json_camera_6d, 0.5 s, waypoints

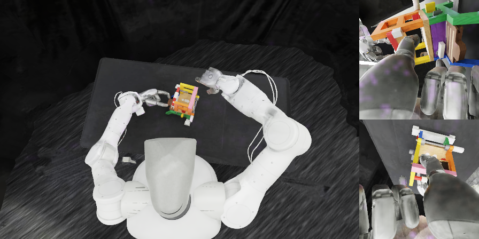R 129 -169 1118, -1 4 100, 64 77 -3, 47, tips -50 -68 201, -48 -127 201, -24 -78 98, -3 -82 92, 18 -87 80. L -73 -99 1259, 88 42 21, 15 -67 72, 57, tips -51 61 200, -50 128 200, -25 75 101, -5 78 96, 15 80 86. Camera 1288, -1 -30 -96
{"right": {"position": [0.129, -0.169, 1.118], "rotation": [0.772, -0.635, 0.028, 0.635, 0.772, -0.026], "gripper": 0.047, "thumb": [-0.050, -0.068, 0.201], "index": [-0.048, -0.127, 0.201], "middle": [-0.024, -0.078, 0.098], "ring": [-0.003, -0.082, 0.092], "little": [0.018, -0.087, 0.080]}, "left": {"position": [-0.073, -0.099, 1.259], "rotation": [-0.441, 0.608, 0.660, 0.150, -0.675, 0.723], "gripper": 0.057, "thumb": [-0.051, 0.061, 0.200], "index": [-0.050, 0.128, 0.200], "middle": [-0.025, 0.075, 0.101], "ring": [-0.005, 0.078, 0.096], "little": [0.015, 0.080, 0.086]}}

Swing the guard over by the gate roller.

{"right": {"position": [0.021, -0.153, 1.132], "rotation": [0.451, -0.892, 0.026, 0.892, 0.451, 0.036], "gripper": 0.044, "thumb": [-0.049, -0.070, 0.200], "index": [-0.047, -0.125, 0.201], "middle": [-0.024, -0.078, 0.098], "ring": [-0.003, -0.082, 0.092], "little": [0.018, -0.087, 0.080]}, "left": {"position": [-0.073, -0.099, 1.260], "rotation": [-0.442, 0.608, 0.660, 0.150, -0.675, 0.722], "gripper": 0.059, "thumb": [-0.051, 0.061, 0.200], "index": [-0.050, 0.128, 0.200], "middle": [-0.025, 0.075, 0.101], "ring": [-0.005, 0.078, 0.096], "little": [0.015, 0.081, 0.086]}}
